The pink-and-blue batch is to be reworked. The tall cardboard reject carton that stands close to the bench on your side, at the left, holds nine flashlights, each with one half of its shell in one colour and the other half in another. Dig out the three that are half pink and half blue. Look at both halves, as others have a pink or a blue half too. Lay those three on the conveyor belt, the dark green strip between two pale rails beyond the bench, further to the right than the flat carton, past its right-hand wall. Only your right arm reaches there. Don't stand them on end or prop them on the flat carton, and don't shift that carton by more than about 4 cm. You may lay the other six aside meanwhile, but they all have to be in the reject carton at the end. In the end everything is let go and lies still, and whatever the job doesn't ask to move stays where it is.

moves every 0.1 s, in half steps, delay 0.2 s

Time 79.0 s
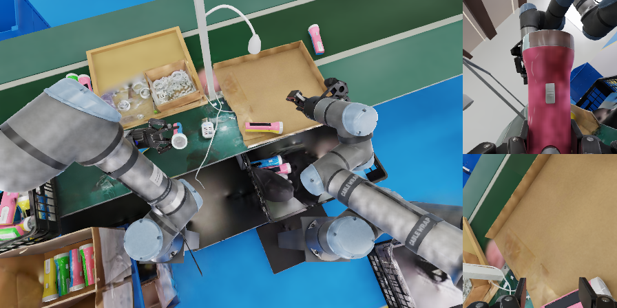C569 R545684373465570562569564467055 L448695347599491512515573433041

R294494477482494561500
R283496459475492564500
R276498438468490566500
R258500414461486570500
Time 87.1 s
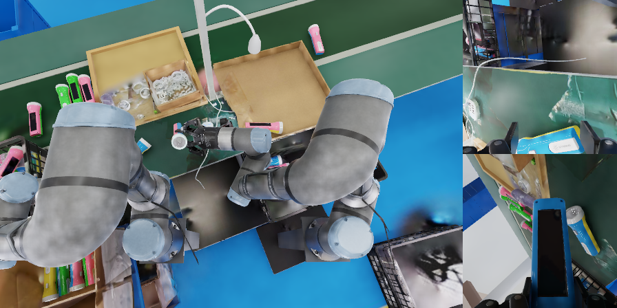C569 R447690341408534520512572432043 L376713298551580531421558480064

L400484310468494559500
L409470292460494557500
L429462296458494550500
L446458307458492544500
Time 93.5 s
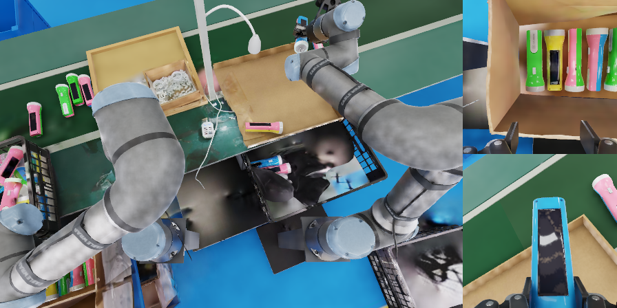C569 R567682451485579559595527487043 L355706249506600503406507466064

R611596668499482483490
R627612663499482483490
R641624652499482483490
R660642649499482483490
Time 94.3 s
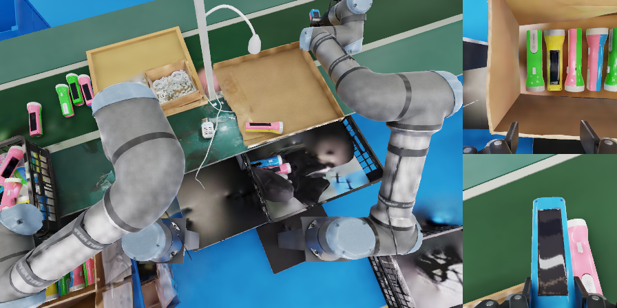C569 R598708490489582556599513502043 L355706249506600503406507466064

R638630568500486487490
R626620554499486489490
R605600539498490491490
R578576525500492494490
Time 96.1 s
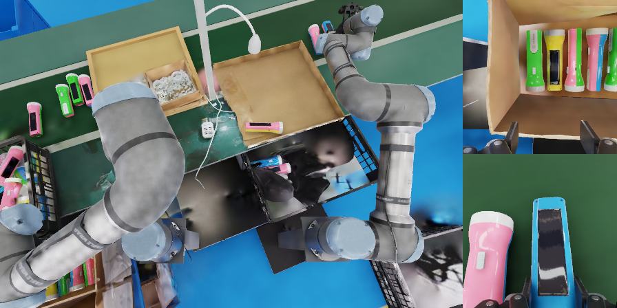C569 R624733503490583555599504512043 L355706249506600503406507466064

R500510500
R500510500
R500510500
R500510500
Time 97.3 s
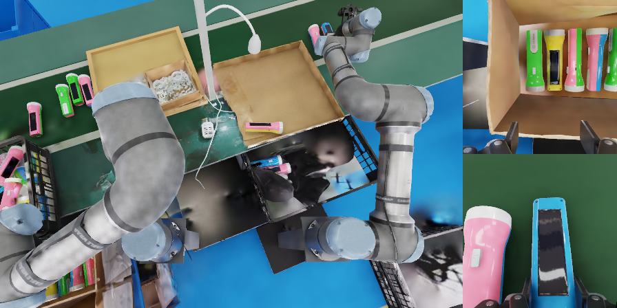C569 R624735503490583555599504512043 L355706249506600503406507466064

R501504498
R501504498
R501504498
R501504498
R501504498
R501504498
R501504498
R501504498
R499504498
R499504498
R501502498499500502514
R501502498499500502514
R501500498498500501514
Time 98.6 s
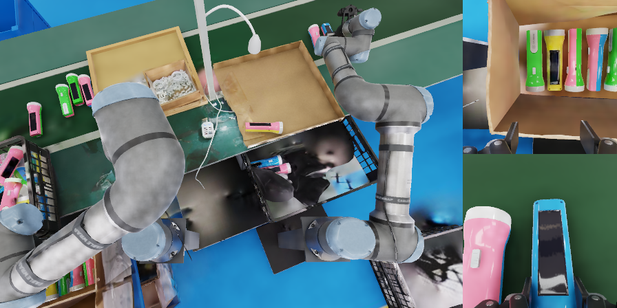C569 R624735503490583555599504512043 L355706249506600503406507466064

R499500498498500499514
R500486500500500500512
R499470502
R499456504
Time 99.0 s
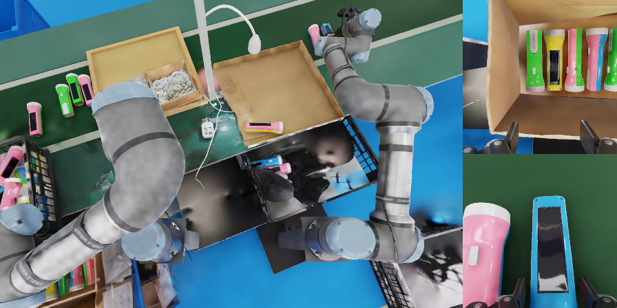C569 R625736503489583554599505512057 L355706249506600503406507466064

R499446504
R499442502
R499440502
R499444504
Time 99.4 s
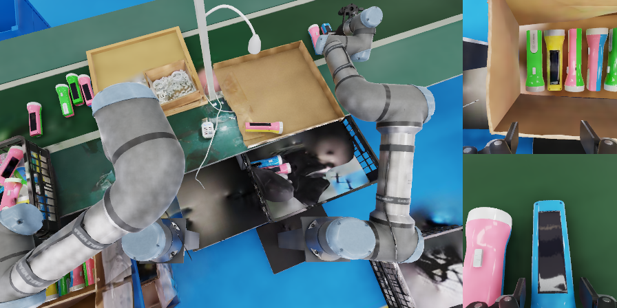C569 R625733503489583554599505512057 L355706249506600503406507466064

R499454504
R499466504
R499474504
R499480504
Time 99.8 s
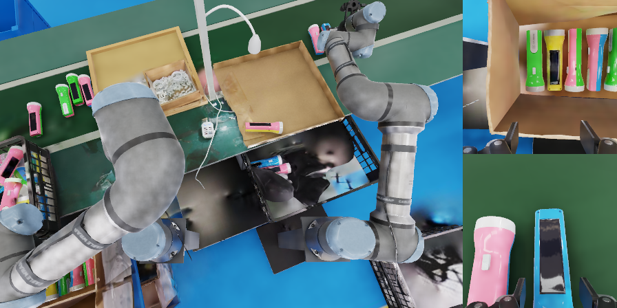C569 R625729502489583554599505512057 L355706249506600503406507466064

R499484504
R499486504
R499490504
R498494501
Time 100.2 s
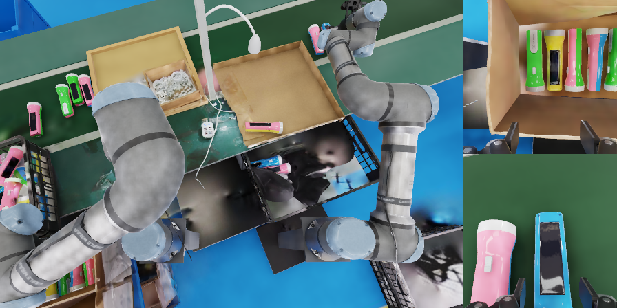C569 R625727503489583555599505512057 L355706249506600503406507466064

hold
hold
hold
R498504499
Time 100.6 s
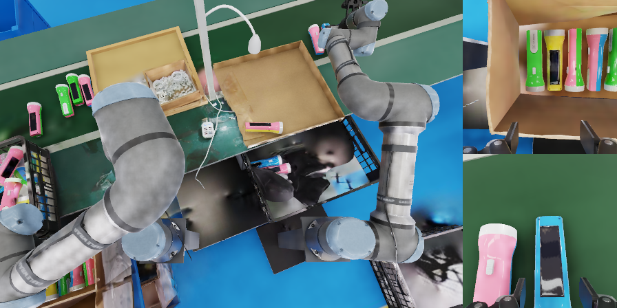C569 R625726503490583555599505512057 L355706249506600503406507466064

R498506499
R500506500
R501506498
R501506498
R501506498
R497502497
R483490495498502501500
R464470489499504502500
R439448480499506504500
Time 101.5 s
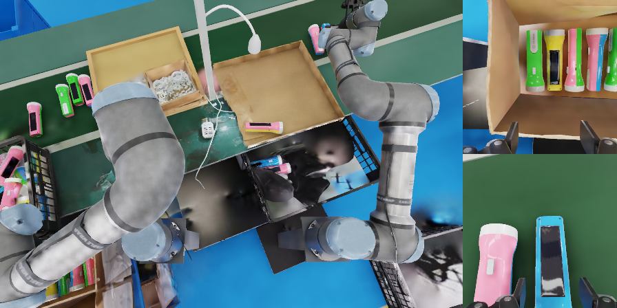C569 R624726503489583555599505512057 L355706249506600503406507466064

R414428466500510506500
R389406453500512508500
R367388434500514513500
R348374414500516515500
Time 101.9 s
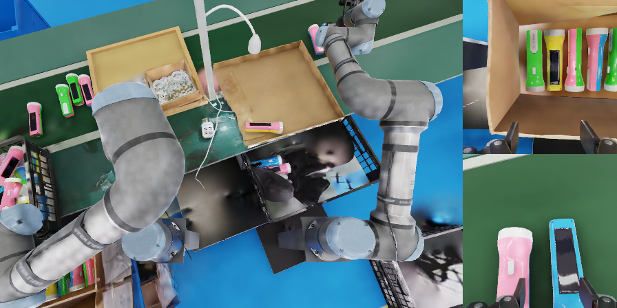C569 R616719500489583555599507509057 L355706249506600503406507466064

R335364389501518517500
R327360364501520517500
R366394388500516513500
R366394367500516515500
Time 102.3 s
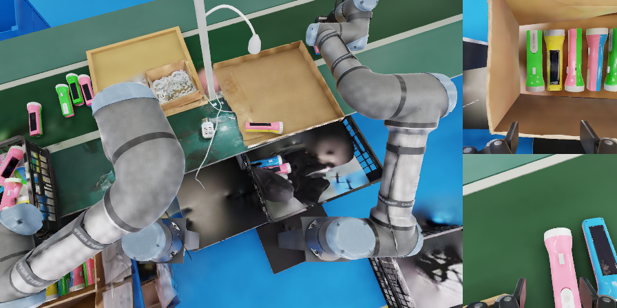C569 R598703490488582556599513502057 L355706249506600503406507466064

R367396344501518517500
R360394311501520519500
R390418343502516515500
R394422321501518517500
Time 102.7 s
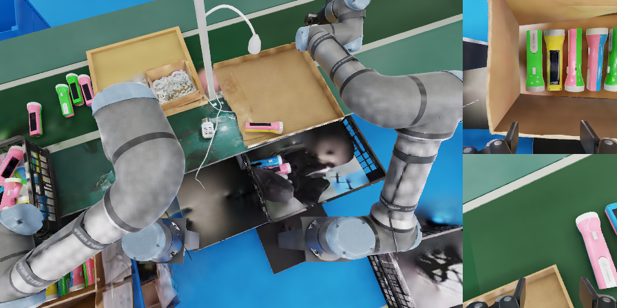C569 R581690473487581557598520495057 L355706249506600503406507466064

R402430300501518519500
R405436270502520521500
R428454314501516519500
R436464298501516519500
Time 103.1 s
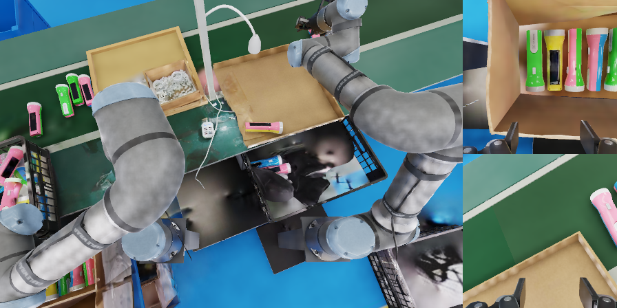C569 R566679447485579559595528487057 L355706249506600503406507466064

R448478289500518521500
R456488268500518523500
R467502257501520525500
R482516257501520525500
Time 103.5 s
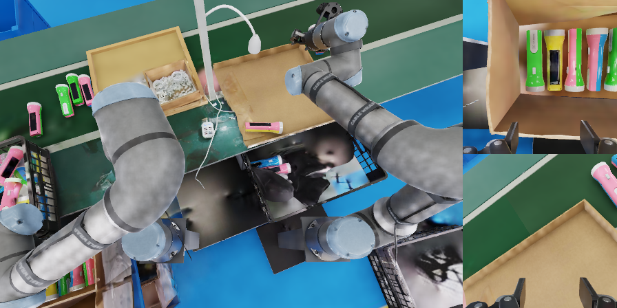C569 R559675425483578560592535481057 L355706249506600503406507466064

R495530269501518525500
R506540287500518523500
R514546310500516521500
R517550336499514518500
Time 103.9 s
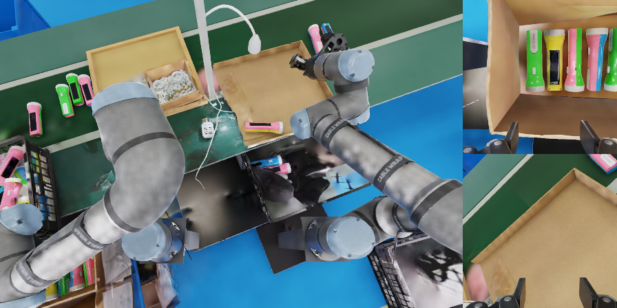C569 R557676396480576562586545474057 L355706249506600503406507466064

R519548364499510516500
R516542394499508512500
R514532425500506508500
R510522453500504506500
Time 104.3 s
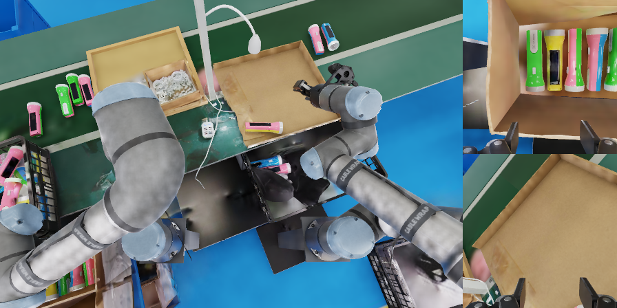C569 R559682377477574563580551469057 L355706249506600503406507466064

R505514474
R504508487
R502504494
hold
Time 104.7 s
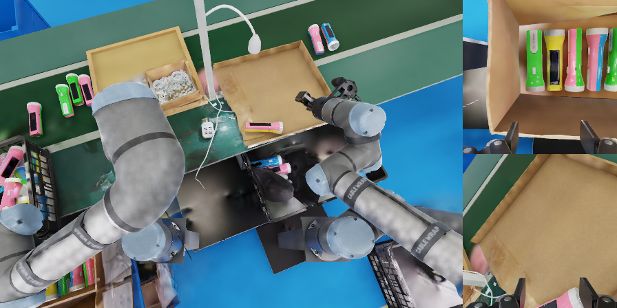C569 R560684371476573564579553468057 L355706249506600503406507466064

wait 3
L495506496
L477522485
L453548467
L428580448498500499500
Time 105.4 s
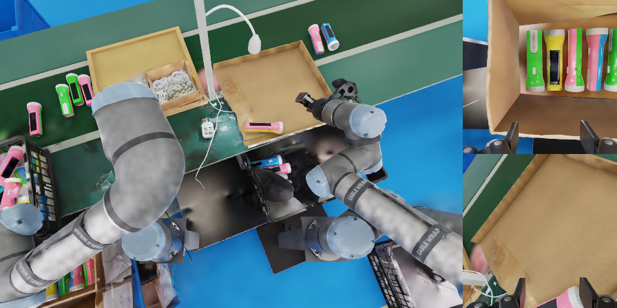C569 R560684371476573564578553468057 L355706249506600503406507466064

L406616429
L395652417496502499500
L392684412
L402708415496502499500
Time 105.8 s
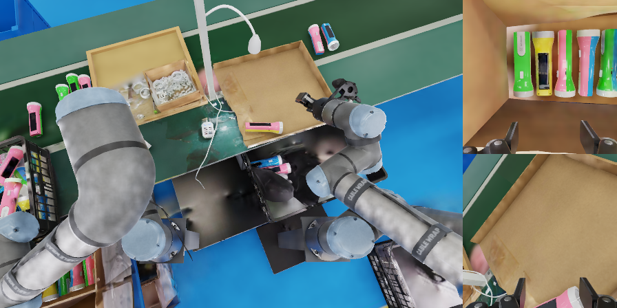C569 R560684371476573564578553468057 L346717242506600502406507466064

L419722422
L438724434496502499500
L458710446
L474682461497502497500
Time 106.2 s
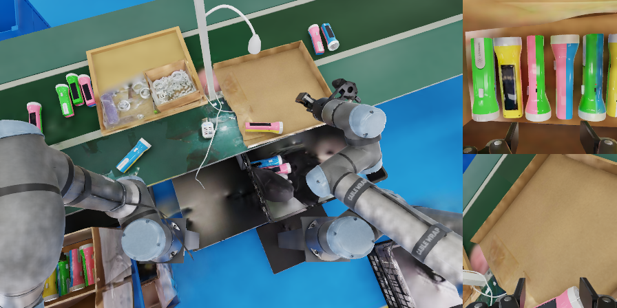C569 R560684371476573564578553468057 L334741232507600501406507466064

L487638473
L494590484
L498552491
L499528496
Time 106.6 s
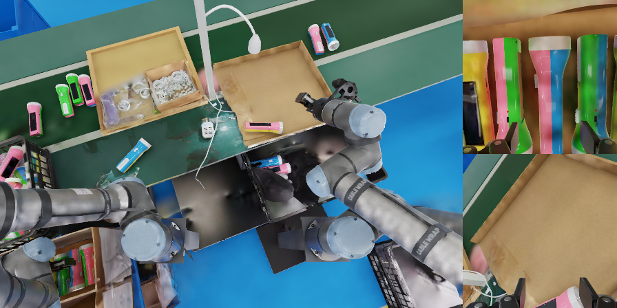C569 R560684371476573564578553468057 L331762228508600500406507467064

L499514496
L499506498
hold
hold
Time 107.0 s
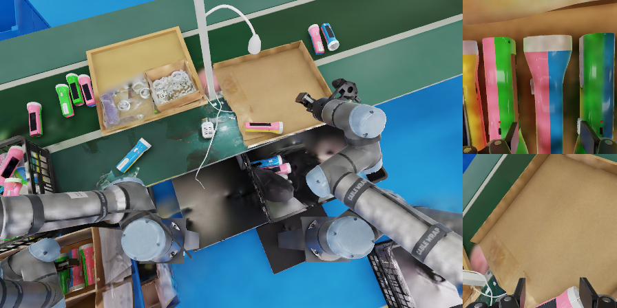C569 R560684371476573564578553468057 L331765228508600500406508467064

hold
L501508498500498500474
L502514499500498500474
L504518499500496500474
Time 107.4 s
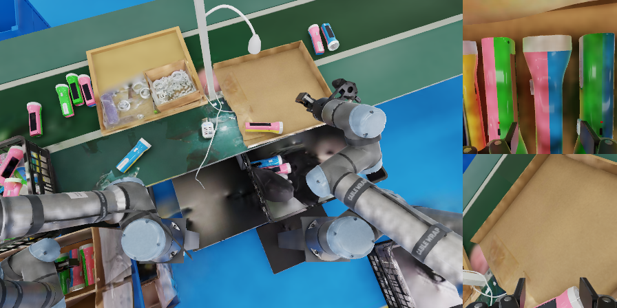C569 R560684371476573564578553468057 L331765228508600500406508467064

L504518499
L504516501500498500486
L504514501
L502514501
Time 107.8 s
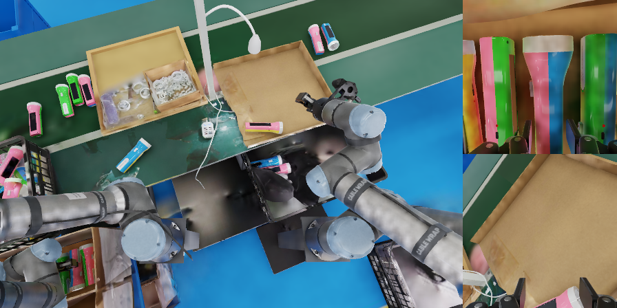C569 R560684371476573564578553468057 L331767227508600500406507466038

L502512501
L502512501
L502512501
L502512501
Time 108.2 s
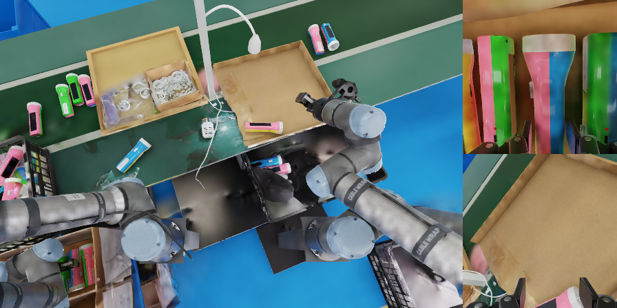C569 R560684371476573564578553468057 L331769227508600500406507466038

L502512501
L504510501
L504510501
L504510501
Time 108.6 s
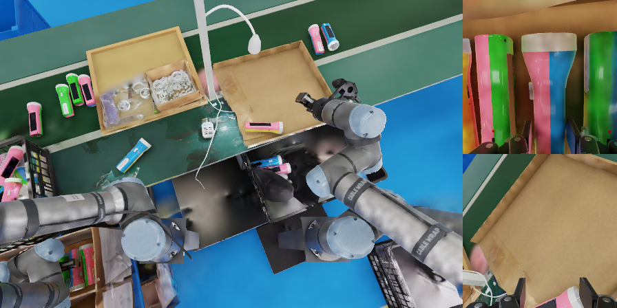C569 R560684371476573564578553468057 L331770227508600500406507466038

L502510501
L502508501
L502508501
L502508501
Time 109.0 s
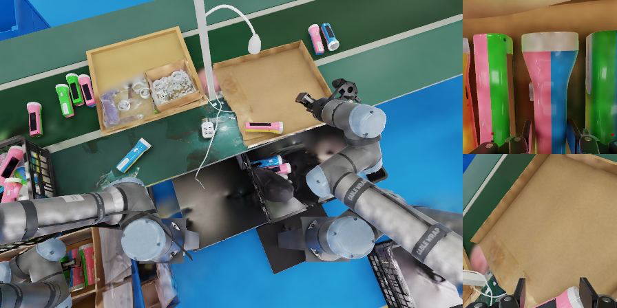C569 R560684371476573564578553468057 L331771227508600500406507466038

L502508501
L502508501
L502508501
L502508501
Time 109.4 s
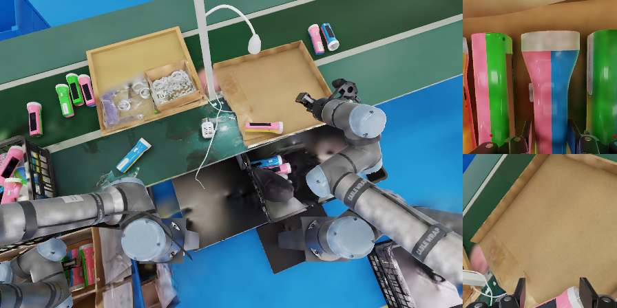C569 R560684371476573564578553468057 L331772227508600500406507466038

L502508501
L502508501
L502510501
L502508501
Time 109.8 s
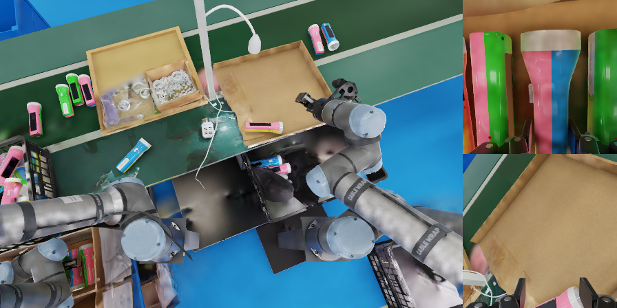C569 R560684371476573564578553468057 L331773227508600500406507466038

L502506501
L500504500
hold
hold
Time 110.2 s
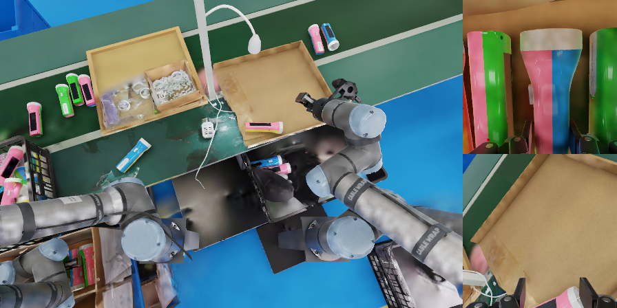C569 R560684371476573564578553468057 L332774227508600500406507466038

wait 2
L500500500500500500462
L500500500500500500462
L500500500500500500462
hold
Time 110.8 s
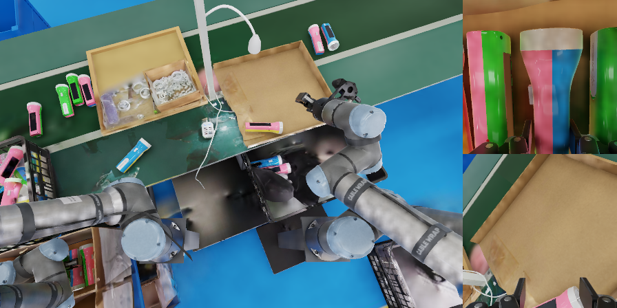C569 R560684371476573564578553468057 L332774227508600500406508466038

L500500500500500500467
L500500500500500500467
L500500500500500500467
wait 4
L500488500
L500476500
L498464499
L496454499
